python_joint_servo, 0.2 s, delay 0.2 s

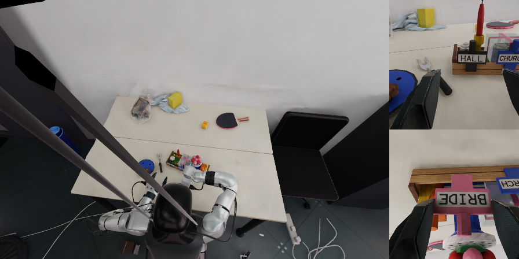R joints -94 -42 82 -16 -24 17 81, 296 -41 85, 37 -9 -92, 35 94 5, 53. L joints -12 61 -59 -11 -34 -41 39, 271 137 70, 96 -29 0, -29 -96 1, 62. Camera -119 -57 1012, 62 3 -79, 8 -100 3
right.servo_j([-1.646, -0.739, 1.436, -0.276, -0.412, 0.301, 1.418])
right.gripper.move(0.053)
left.servo_j([-0.207, 1.059, -1.038, -0.195, -0.601, -0.708, 0.688])
left.gripper.move(0.062)

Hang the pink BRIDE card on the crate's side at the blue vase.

right.servo_j([-1.695, -0.688, 1.576, -0.272, -0.513, 0.373, 1.385])
right.gripper.move(0.039)
left.gripper.move(0.061)
